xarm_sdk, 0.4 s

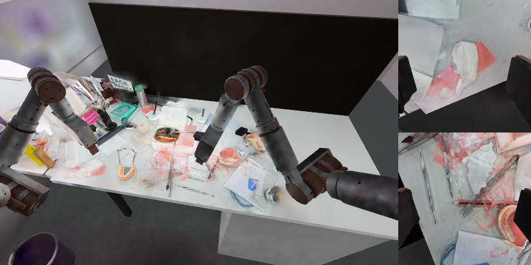R 545 -25 150, 10 22 -97, 90 -43 0, 72. L 598 407 114, 0 -1 -100, -60 -80 0, 66. Base. Head 0 47. Camera 153 -2 666, 68 0 -73, 0 -100 0
right.set_servo_cartesian([545.1, -24.8, 150.0, -179.9, -14.1, 64.4])
right.set_gripper_position(850)
left.set_servo_cartesian([598.3, 407.1, 113.9, 179.7, -0.5, -37.1])
left.set_gripper_position(782)
base.move(0.0, 0.0, 0.0)
head.move(0.0, 47.0)

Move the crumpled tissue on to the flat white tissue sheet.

left.set_servo_cartesian([581.2, 413.7, 60.0, 180.2, -0.3, -36.1])
left.set_gripper_position(556)
head.move(0.0, 46.9)
